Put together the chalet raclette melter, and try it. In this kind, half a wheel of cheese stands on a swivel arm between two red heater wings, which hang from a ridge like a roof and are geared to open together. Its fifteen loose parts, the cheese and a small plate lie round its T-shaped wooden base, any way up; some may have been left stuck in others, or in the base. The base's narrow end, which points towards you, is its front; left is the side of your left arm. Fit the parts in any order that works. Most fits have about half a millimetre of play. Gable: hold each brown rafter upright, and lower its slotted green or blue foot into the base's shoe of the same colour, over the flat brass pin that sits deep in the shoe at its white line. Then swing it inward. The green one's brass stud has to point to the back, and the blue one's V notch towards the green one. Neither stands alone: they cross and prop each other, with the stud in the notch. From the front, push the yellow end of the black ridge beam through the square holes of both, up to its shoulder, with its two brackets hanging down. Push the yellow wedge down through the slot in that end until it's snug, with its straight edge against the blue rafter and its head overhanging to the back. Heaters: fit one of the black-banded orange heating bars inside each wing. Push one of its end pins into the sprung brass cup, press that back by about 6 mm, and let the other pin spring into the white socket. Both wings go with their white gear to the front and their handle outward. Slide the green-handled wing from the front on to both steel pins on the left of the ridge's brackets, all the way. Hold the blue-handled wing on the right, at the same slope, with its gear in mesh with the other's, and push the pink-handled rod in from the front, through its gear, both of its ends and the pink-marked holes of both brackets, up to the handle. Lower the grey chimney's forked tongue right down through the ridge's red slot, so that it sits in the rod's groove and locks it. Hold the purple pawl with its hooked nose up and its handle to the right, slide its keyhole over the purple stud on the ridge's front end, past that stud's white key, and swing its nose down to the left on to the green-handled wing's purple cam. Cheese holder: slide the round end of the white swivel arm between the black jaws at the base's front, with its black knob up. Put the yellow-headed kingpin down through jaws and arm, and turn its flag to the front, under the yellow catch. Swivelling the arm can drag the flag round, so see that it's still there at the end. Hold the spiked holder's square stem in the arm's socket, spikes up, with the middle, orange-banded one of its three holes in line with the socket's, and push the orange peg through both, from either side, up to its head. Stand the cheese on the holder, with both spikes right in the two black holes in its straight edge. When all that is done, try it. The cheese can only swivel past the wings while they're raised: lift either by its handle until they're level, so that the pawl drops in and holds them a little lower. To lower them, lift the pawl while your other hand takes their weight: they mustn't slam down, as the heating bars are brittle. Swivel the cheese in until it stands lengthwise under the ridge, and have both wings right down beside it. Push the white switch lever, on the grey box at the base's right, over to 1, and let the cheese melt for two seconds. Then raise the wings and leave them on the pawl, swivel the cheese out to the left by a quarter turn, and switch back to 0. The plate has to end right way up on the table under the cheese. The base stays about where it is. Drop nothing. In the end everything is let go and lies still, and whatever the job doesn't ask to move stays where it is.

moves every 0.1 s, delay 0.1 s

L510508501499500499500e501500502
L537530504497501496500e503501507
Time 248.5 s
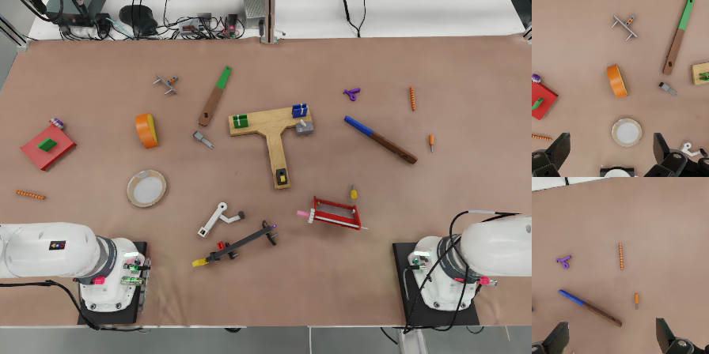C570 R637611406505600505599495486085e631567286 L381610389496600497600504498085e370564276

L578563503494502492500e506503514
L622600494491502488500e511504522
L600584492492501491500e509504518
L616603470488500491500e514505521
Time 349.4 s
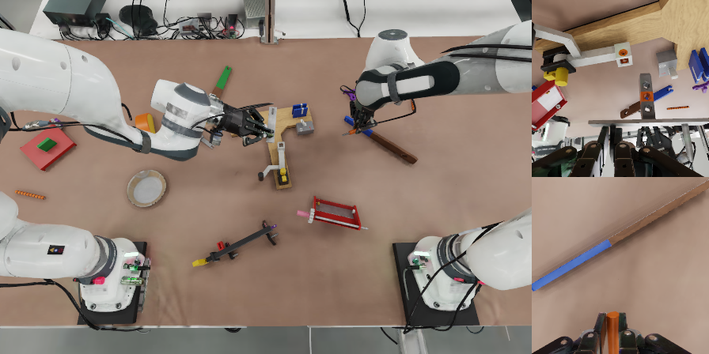C570 R574715374502598479536480409013e614576303 L499689357584555498507493599007e384574301

R449513485496517498490 L532512493493490494493
R448515484496517498490 L526516500496493495493
R449516483496517498490 L522518506498495496493
R452517484497515499490 L519518511500496496493
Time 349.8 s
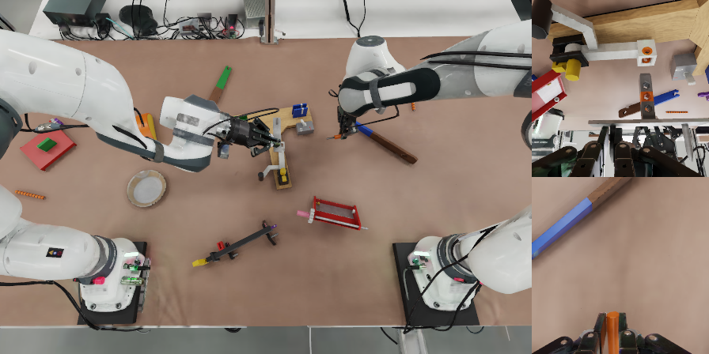C570 R561717370503597477519477404013e609578304 L503693351585553500500500600007e386576304

R457516487497512500490 L517512513500497497493
R463515490497509501490 L515507513501497497493
R468513493497507501490 L515501512501497497493
R473511495497506501490 L515498511502498498493
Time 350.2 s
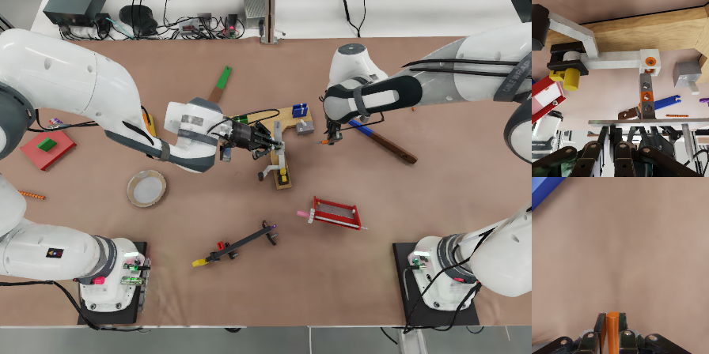C570 R551719366503597476507476403013e604580306 L504697351585552500499502600007e387579308

R476509496498504502490 L515497510502498498493
R477508497498503502490 L514497510502498498493
R478507497498502502490 L514498509502498498493
R479507497498501502490 L513498509501498498493
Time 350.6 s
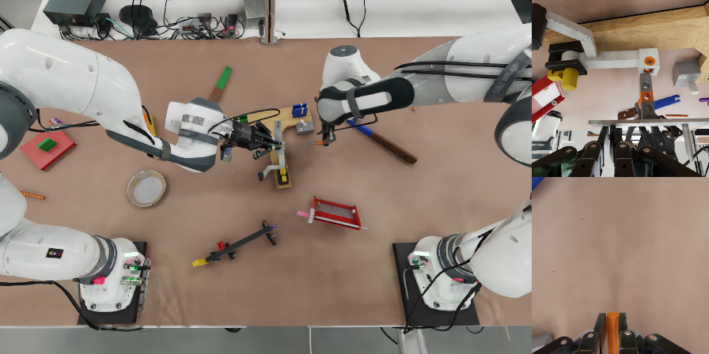C570 R547720366503597476504476403013e602582307 L505697352585552500499501600007e387579308

R479507496498501502490 L513498509501498498493
R479507496498501502490 L513498509501498498493
R482507496497501502490 L513498509501498498493
R486507497497501502490 L513498509501498498493
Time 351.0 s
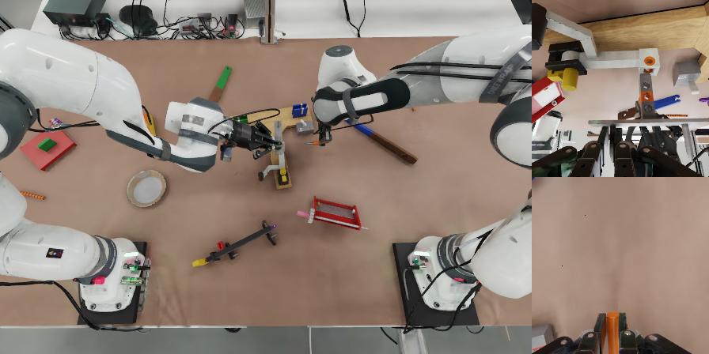C570 R543720366503597476504476403013e601583307 L505697352585552500499501600007e387579308

R488507497498501502490 L512499508501498498493
R489507497498501503490 L509500506
R490507497498501503490 L505501504
R490507497498501503490 L502501503
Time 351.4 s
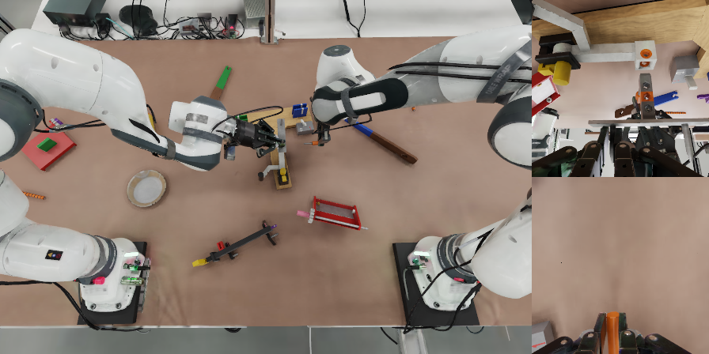C570 R543720366503597476504476403013e601583307 L508697353586551501498501600007e389580309

R490507497498501503490 L501500503
R490507497498501503490 L500500502
R490507497498501503490
R491507498
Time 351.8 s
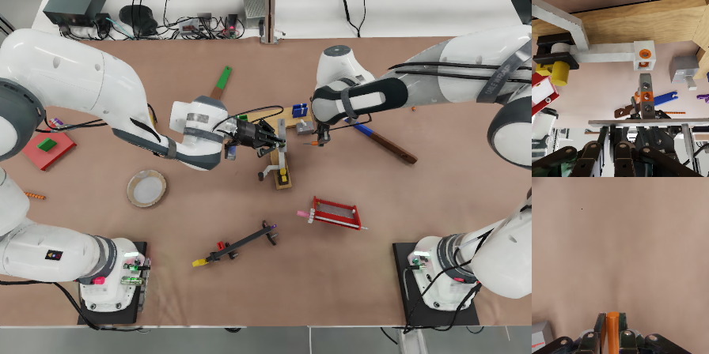C570 R542720365502597475503475403013e601583307 L508697353586551501498501600007e389580309

R493506499
R495504501
R498501501
hold
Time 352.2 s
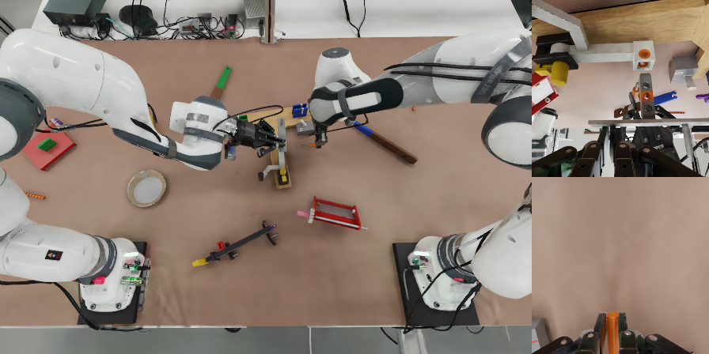C570 R540722364501596473503473404013e600584308 L508697354586551502497501600007e389580310

R500498501
hold
hold
hold
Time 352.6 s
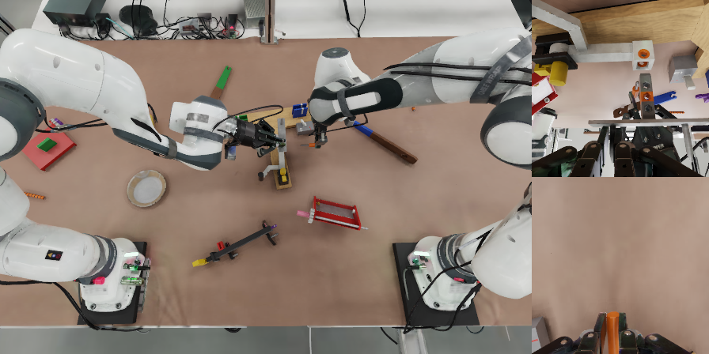C570 R540722365501596473503473404013e599584308 L508697354586550502497500600007e389580310

hold
hold
hold
hold
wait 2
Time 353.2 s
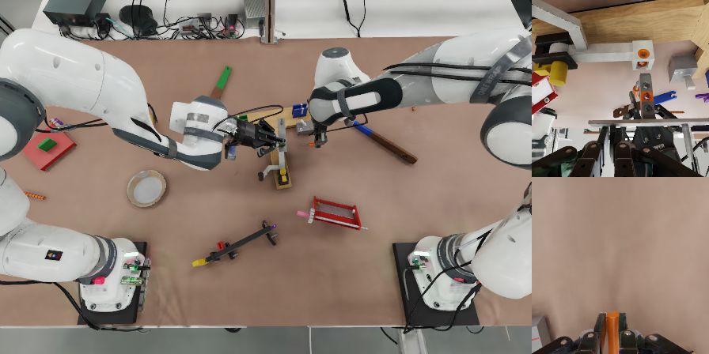C570 R540722365500596474504474404013e599584308 L508697354586550502497500600007e389580309

hold
hold
hold
hold
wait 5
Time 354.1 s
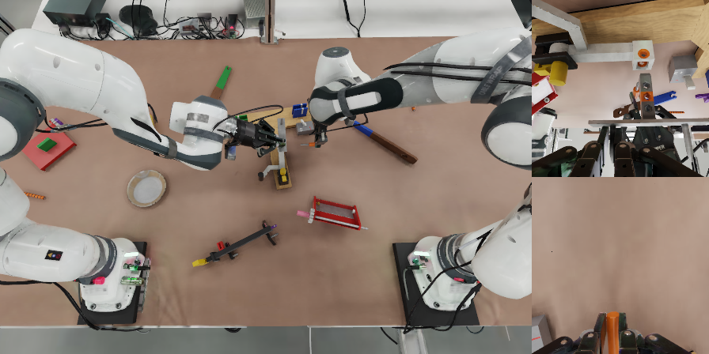C570 R540722365500597474504474404013e600584308 L508697354586550502497500600007e389580310

hold
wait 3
L500503500
L500506500
L500506500
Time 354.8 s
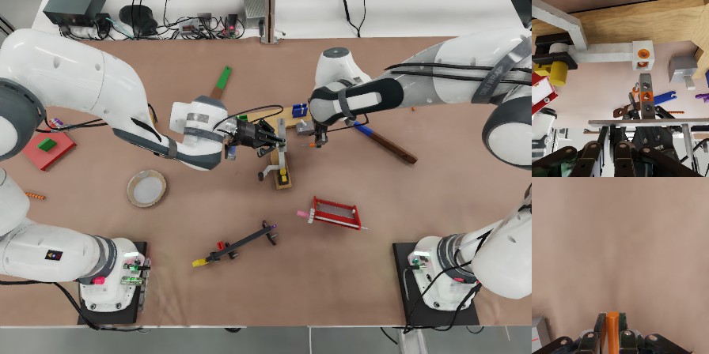C570 R540722365500597474504474404013e600584308 L508697354586550502497500600007e389581310

L500507500499499500493
L501508501
L501506500
L501504500
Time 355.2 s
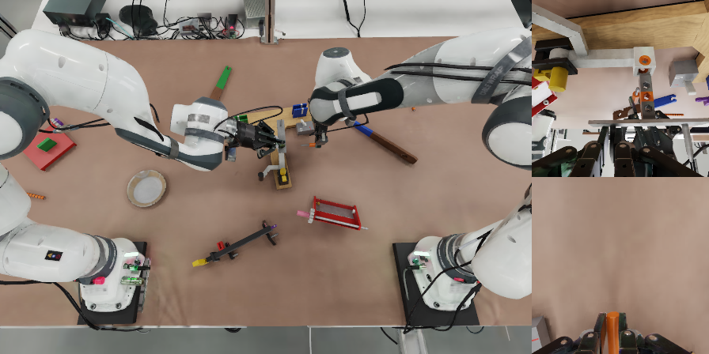C570 R540722365500597474504474404013e600584308 L508699354586551502497501600007e389582311

hold
hold
hold
hold
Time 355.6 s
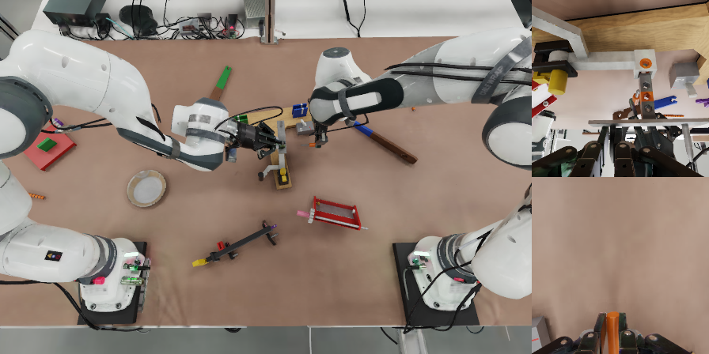C570 R540722365500597474504474404013e600584308 L508700354586550502496501600007e390582312

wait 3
L499501500
L499503500
L499504500
L500506500
L500507500
L501509500
